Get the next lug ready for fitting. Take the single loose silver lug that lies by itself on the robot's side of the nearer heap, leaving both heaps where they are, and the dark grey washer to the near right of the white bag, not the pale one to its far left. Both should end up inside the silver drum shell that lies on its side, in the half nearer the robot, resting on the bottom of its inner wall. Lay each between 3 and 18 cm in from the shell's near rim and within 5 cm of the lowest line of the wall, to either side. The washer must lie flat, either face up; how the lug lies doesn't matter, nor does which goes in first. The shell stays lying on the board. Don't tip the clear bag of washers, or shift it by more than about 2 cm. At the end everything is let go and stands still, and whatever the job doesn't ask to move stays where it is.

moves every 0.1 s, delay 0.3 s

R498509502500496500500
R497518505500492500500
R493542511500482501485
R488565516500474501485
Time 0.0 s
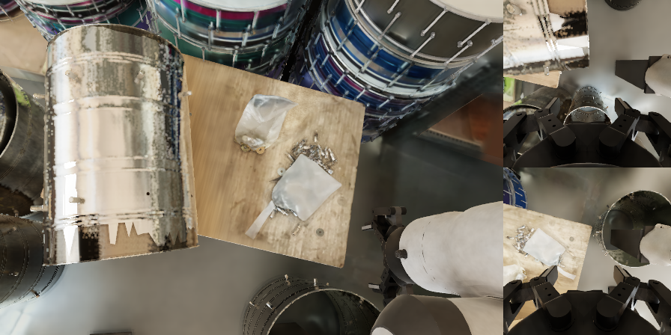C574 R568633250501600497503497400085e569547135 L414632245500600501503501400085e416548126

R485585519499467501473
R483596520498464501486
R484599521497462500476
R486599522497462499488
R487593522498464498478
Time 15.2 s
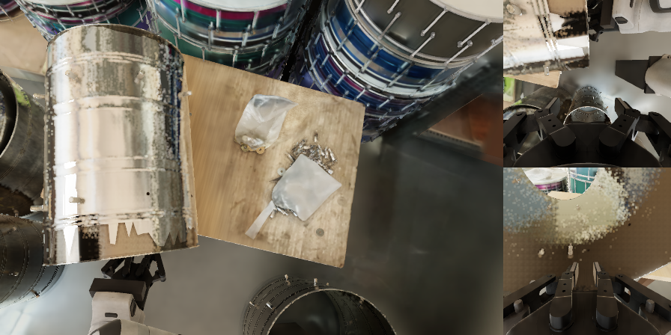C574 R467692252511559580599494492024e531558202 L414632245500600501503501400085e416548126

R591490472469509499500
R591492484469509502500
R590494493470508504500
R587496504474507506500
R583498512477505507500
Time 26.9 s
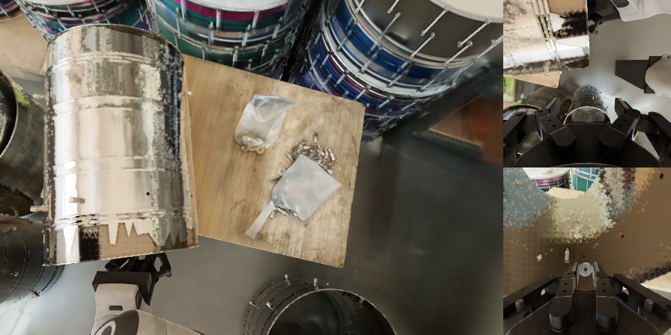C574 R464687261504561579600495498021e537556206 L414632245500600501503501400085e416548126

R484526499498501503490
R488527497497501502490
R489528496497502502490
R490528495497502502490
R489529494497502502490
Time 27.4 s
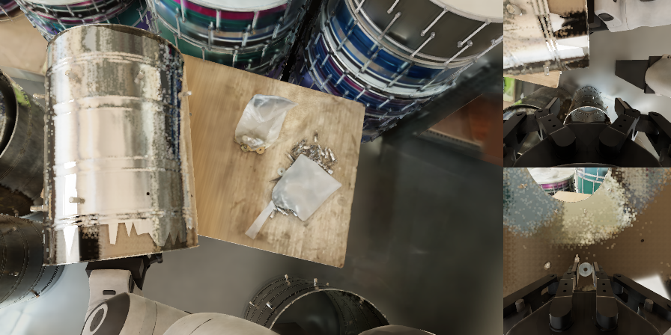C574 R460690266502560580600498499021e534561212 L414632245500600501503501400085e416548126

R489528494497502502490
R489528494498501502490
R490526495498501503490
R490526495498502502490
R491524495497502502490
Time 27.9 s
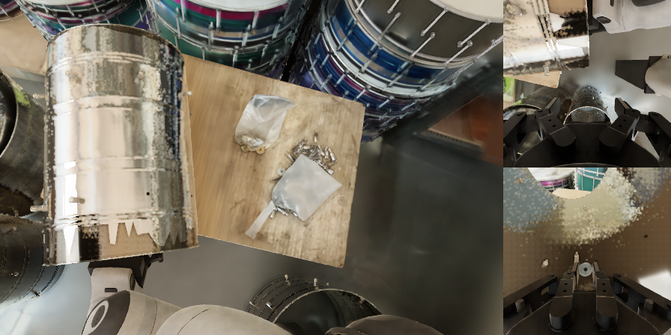C574 R460693266502560580600498499021e533563213 L414632245500600501503501400085e416548126

R490522494497502502490
R490521494497502502490
R490520494497502502490
R490520494497502502490
R490520494497501502490
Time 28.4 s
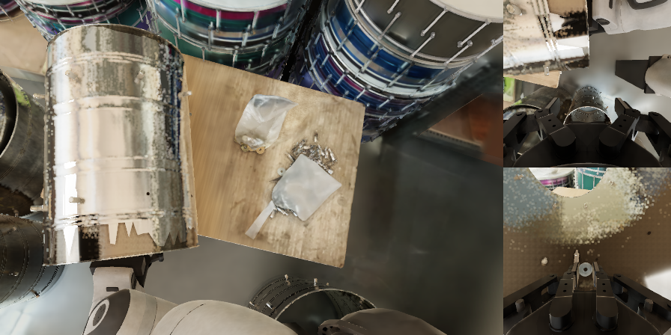C574 R460695266502560580600498499021e532564214 L414632245500600501503501400085e416548126

R492519494497501502490
R494515495
R497509498
R499502500
R500497501
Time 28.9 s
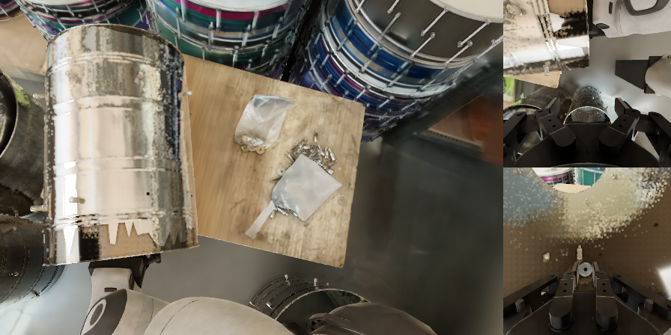C574 R458698265502561579600499498021e530566215 L414632245500600501503501400085e416548126

R501495501
R501495500
R502496500
R502496499
R502496499
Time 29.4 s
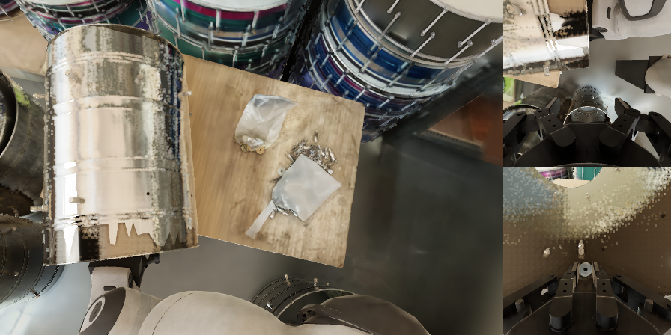C574 R457700265502562579600500498021e529568216 L414632245500600501503501400085e416548126

R502496499
R502496499
R503497499
R503498499
R504500499
R503500499
R502501499
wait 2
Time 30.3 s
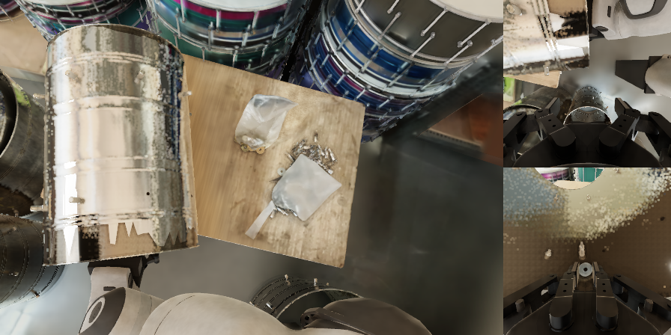C574 R457699265501562579600500498021e530567216 L414632245500600501503501400085e416548126

hold
R499500500500500500514
R499500500500500500511
R499500500500500500511
R499500500500500500506
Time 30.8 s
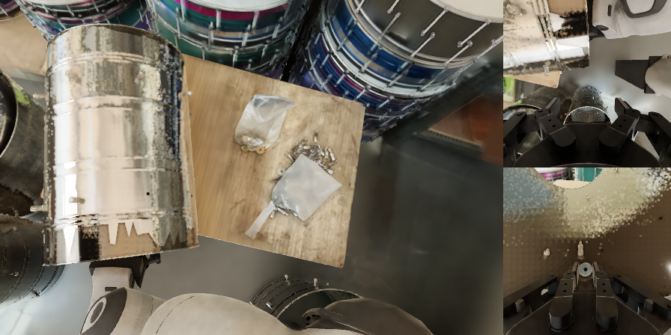C574 R458700265502562579600500498021e530567216 L414632245500600501503501400085e416548126

hold
hold
hold
hold
hold
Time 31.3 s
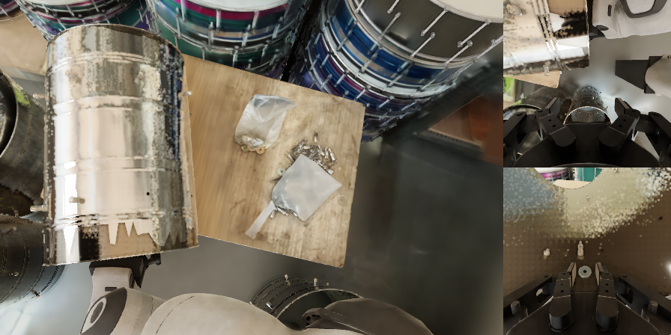C574 R458700264502562579600500498031e530567216 L414632245500600501503501400085e416548126

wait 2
R500496497
R500493494
R503484481500500500507
R506476469500501499507
R511473449500502499532
R516472436501502499526
R518475436502502499540
R519479442503502498529
R517484459503502498523
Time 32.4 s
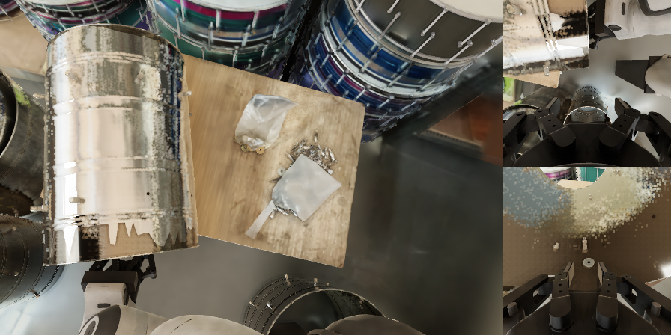C574 R456694253500563577600501499050e531562210 L414632245500600501503501400085e416548126

R514489474502503498512
R511493488502503498506
R510496496501504498500
R508498498501504499500
R508499498501504499500
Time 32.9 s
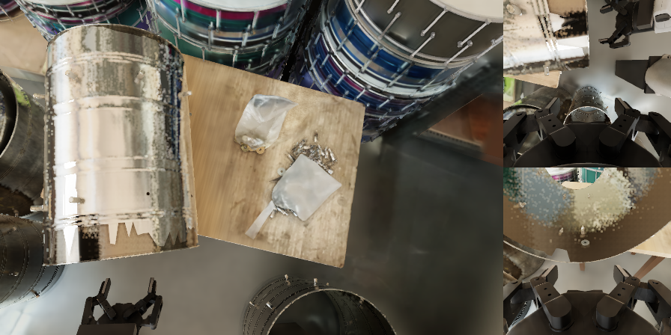C574 R458689237499562578600501501084e532556201 L414632245500600501503501400085e416548126

R507498498501503499500
R507499498501503498500
R506498498
R503498498
R501498498
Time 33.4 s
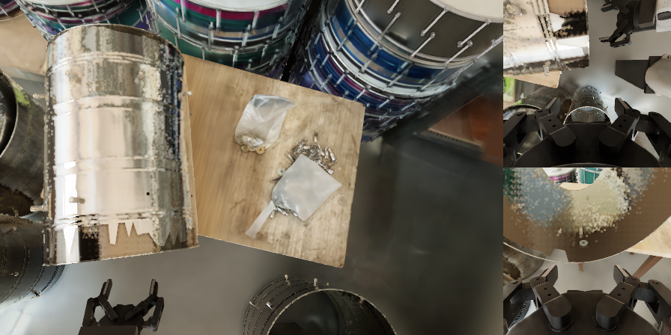C574 R460689237500562579600501499085e532556200 L414632245500600501503501400085e416548126

hold
hold
hold
hold
hold
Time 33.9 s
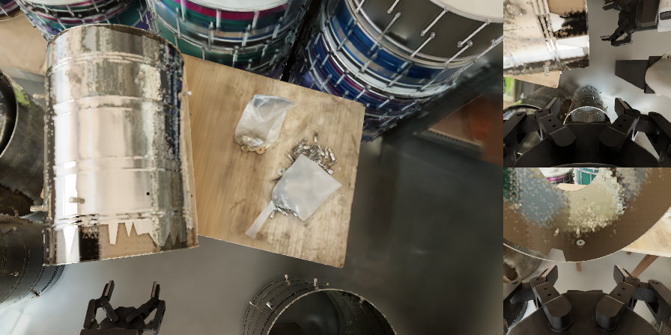C574 R461688236502561579600500498085e531555200 L414632245500600501503501400085e416548126

hold
hold
hold
hold
hold
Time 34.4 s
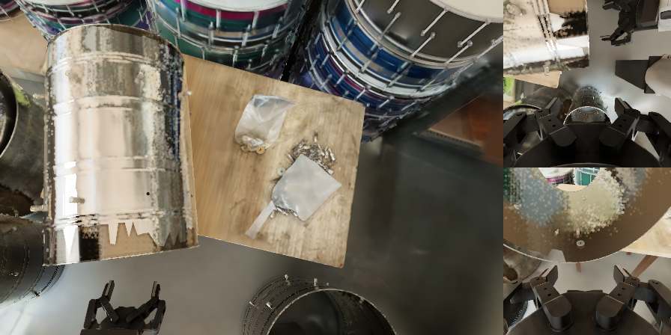C574 R461688236502561579600500498085e531555199 L414632245500600501503501400085e416548126

hold
hold
hold
hold
hold
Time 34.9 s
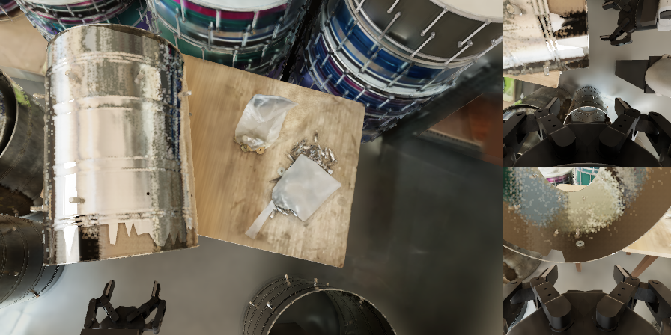C574 R461688236502561579600500497085e532555199 L414632245500600501503501400085e416548126

hold
hold
hold
hold
hold
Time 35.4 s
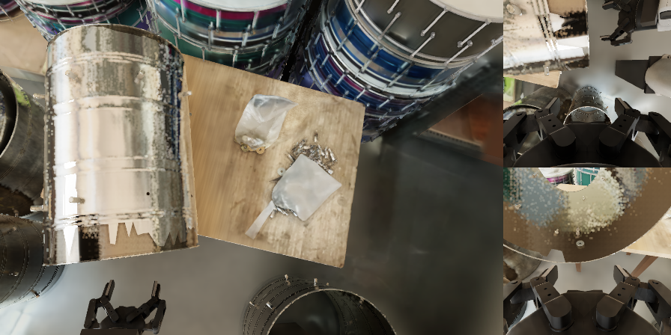C574 R461688236502561579600500498085e531555199 L414632245500600501503501400085e416548126

done
